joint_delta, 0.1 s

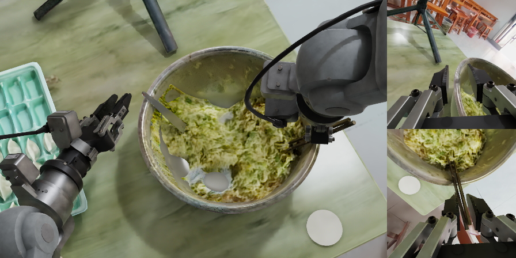R joints -115 -66 52 112 98 -40 3, 434 -226 220, 18 -20 -96, 91 -34 24, 17. L joints 58 -73 -16 -86 -43 23 20, 584 58 169, 73 -62 -28, -40 -73 56, 25. Camera 114 59 1065, 39 -11 -91, -26 -97 0

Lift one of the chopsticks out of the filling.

R443416487426450484426499 L485489513534501492514499
